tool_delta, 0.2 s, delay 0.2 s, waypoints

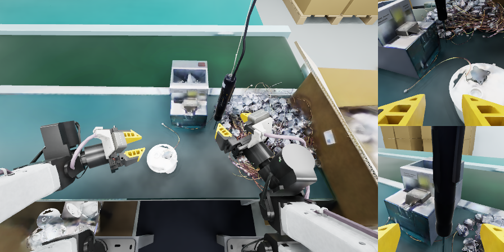R 123 401 249, -46 6 89, 89 1 46, 71. L -141 451 206, 86 28 42, 39 17 -91, 32. Camera 555, 1 86 51, 100 -1 0

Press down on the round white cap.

R503501545499499500499 L482507513500499499499
